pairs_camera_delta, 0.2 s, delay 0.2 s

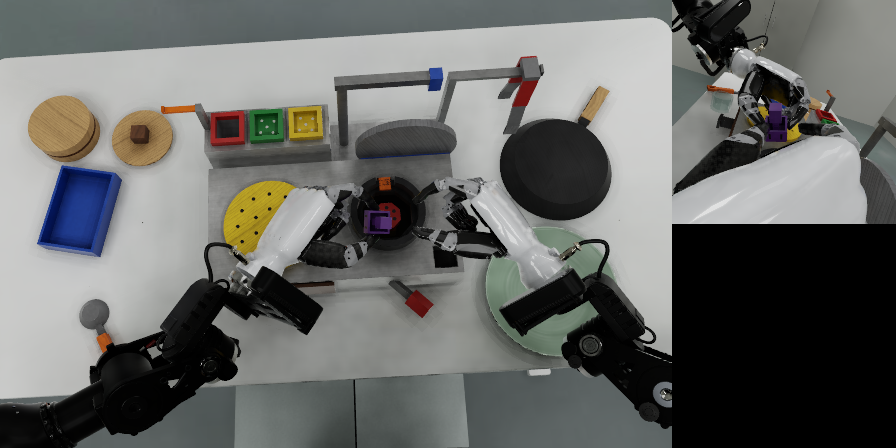R 94 -10 728, -99 -3 14, 2 -100 -5, 27, tips -1 124 193, 0 171 211, -15 120 159, -37 126 154, -58 132 150. L 48 -2 756, 95 -2 31, -1 -100 -5, 27, tips 6 105 200, 7 166 213, 18 115 159, 40 119 155, 62 123 151. Camera 866, -3 -30 -95

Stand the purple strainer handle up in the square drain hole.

R: position x=-1 y=+4 z=+3 rotation rx=-0.7 ry=+0.0 rz=+0.0 grip=+7 thumb thumb_x=+0 thumb_y=+0 thumb_z=+0 index index_x=+0 index_y=+0 index_z=+0 | L: position x=+4 y=-7 z=+2 rotation rx=-1.3 ry=+2.8 rz=-3.0 grip=-27 index index_x=+0 index_y=+0 index_z=+0
